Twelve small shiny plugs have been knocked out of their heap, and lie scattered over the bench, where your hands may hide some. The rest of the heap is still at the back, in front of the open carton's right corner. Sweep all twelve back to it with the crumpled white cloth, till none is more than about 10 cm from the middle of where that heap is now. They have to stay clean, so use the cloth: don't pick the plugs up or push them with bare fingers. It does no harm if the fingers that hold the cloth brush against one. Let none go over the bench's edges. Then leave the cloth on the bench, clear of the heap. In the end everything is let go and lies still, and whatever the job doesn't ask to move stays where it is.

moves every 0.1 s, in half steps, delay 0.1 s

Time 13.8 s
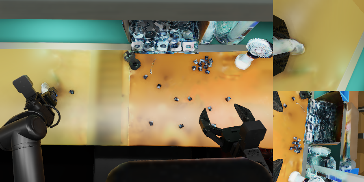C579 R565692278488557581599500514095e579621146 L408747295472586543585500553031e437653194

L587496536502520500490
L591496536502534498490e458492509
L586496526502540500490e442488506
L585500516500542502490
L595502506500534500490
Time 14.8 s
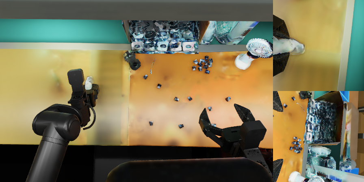C579 R565692278488557581599500514095e579621146 L453746301493585552599501513031e435653196

L597498488
L598498490
L596496490502494498490e531506508
L595498486502488498490e533506510
L591500486500484500490
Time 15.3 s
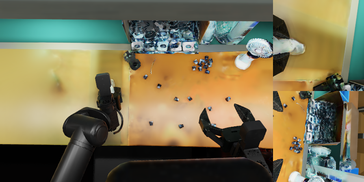C579 R565692278488557581599500514095e579621146 L476746297490585551598500519031e447655196

L591500488500478498490
L572498495500482498490
L550500499500486498490e520502523
L512498499502488498490e491502517
L486498495502490500490
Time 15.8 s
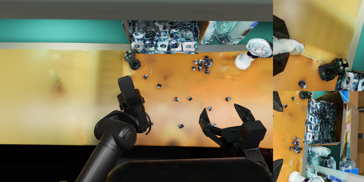C579 R565692278488557581599500514095e579621146 L491746295483585549594499534031e457656198

L469498482500476502490
L472500472500462500490e509498489
L483502459500450498490e506500506
L485502455500444500490
L496500462500448500490
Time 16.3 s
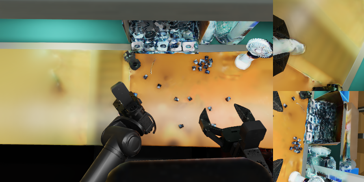C579 R565692278488557581599500514095e579621146 L482746286465585539574500567031e458656199

L502500470500456498490e507504542
L503500484502470500490
L500502494502480502490
L504502494500490500490
L504498504
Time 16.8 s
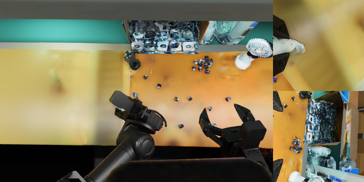C579 R565692278488557581599500514095e579621146 L482747281456585528554500584031e460656205

hold
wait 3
L500500502500498500514
L500500500500498500513
L502500500500500498510
hold
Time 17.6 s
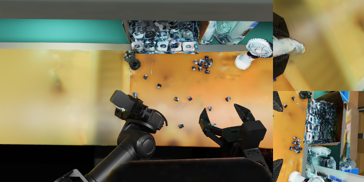C579 R565692278488557581599500514095e579621146 L483747281456585528553500585041e460656205

hold
hold
hold
L496482500500500500513
L492462503500502500513
Re541494507 L475438514502508500540
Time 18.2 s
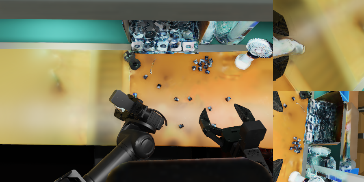C579 R565692278488557581599500514095e580621146 L482743281456586528554500584051e454656205

Re555492510 L457424519502514502540
R480508497498492498460 L426428529502524502533
R466512498494488500460 L408436536502532500517
R436520502490480499465e559524540 L386448542504534500506
R414524508488472497478e564540558 L385460544504536500500
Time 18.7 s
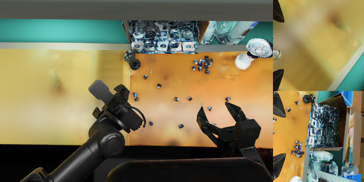C579 R559695277483561577598500522061e587624151 L463728288465586538572499569095e430651203

R390530509486464495493 L378470540502534502500e383444494
R383534514487462493500 L379476542500534502500e395434495
R377534514487462493500 L384484536500530502500
R383540512487462491500 L388484535502528504500
R383540516489462491500 L421492521500520502500
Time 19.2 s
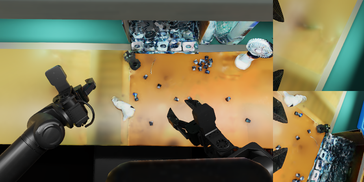C579 R528707277463574557585502553055e592639172 L435723298479585548590498543095e403637204

R387546515491464489500 L443494514498512504500
R389550515493466488500 L476500506498506502500
R395558513493466488500 L490498505
R403568512493468486500
R409576512495472484500
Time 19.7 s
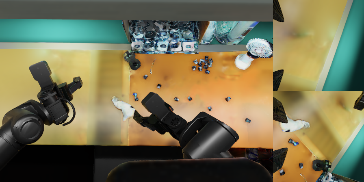C579 R498721278455582536565502576055e583652199 L428723299480585548592500539095e396630205

R426584509495478488500
R442590508497482490500
R480582505499492490500
R500564502500498494500
R518540501e513496521
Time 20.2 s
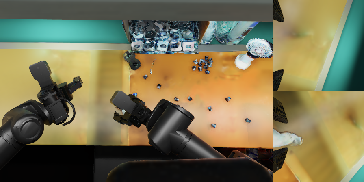C579 R482737279455585527554501584055e571654214 L428722300480585548592500539095e396630205

R522522501e519496517
R527512508
R526514502
R526514500
R524514500
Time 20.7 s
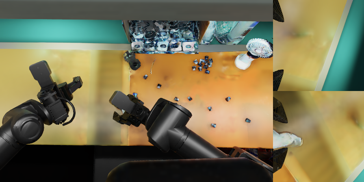C579 R483740279455585527554501584055e571654216 L428722300480585548592500539095e396630205

R516508499
R508504499
R506502500
hold
hold
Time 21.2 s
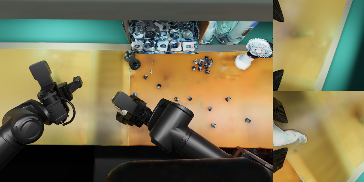C579 R485741279457586528554500584055e573654217 L428722300480585548592500539095e396630205

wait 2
R498506504500498500500
R499510508500494500500
R499510510
R501512508
R500514502e505496518
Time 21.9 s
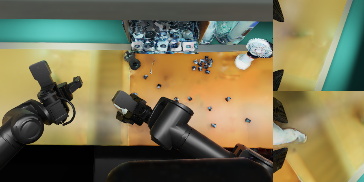C579 R484743280456586527552500585055e573654219 L428722300480585548592500539095e396630205

R500510500e507496520
R507510508
R502512504
R502510500
R500510500
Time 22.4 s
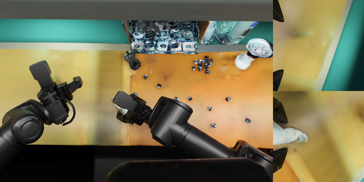C579 R484746280456586526552500585055e574653221 L428722300480585548592500539095e396630205

R498512502
R500510500e503496516
R498508500e505496518
R504510506
R504512504
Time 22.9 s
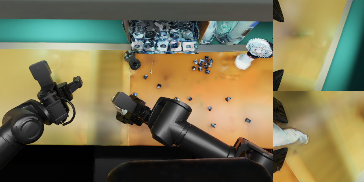C579 R484748280456586527552500585055e574653223 L428722300480585548592500539095e396630205

R502512502
R502514498
R500500500500500500500
R500500500
hold
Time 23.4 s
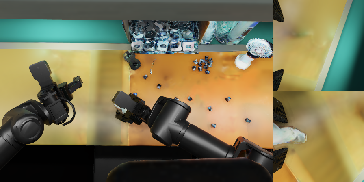C579 R483749281455585527552500585055e573653224 L428722300480585548592500539095e396630205

hold
R502498500500500500460
R504494498500500500460
R506498498500500500460
R508504497500500498469
